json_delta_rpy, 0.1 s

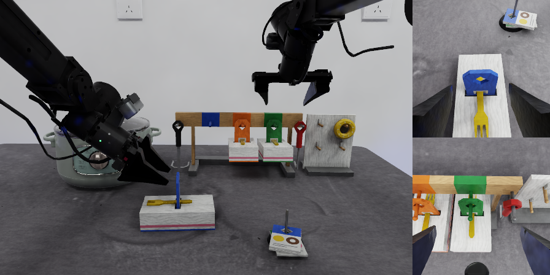R 508 -184 210, 64 -2 -77, -3 -100 0, 87. L 310 82 100, 6 -81 -59, -100 -7 -1, 57. Camera -224 -15 309, 97 3 -25, 3 -100 0

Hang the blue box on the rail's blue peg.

{"right": {"grip": 1.00}, "left": {"position": {"x": 0.5, "y": -8.3, "z": -5.9}, "rotation": {"roll": 0.0, "pitch": -0.2, "yaw": -0.2}, "grip": 0.66}}
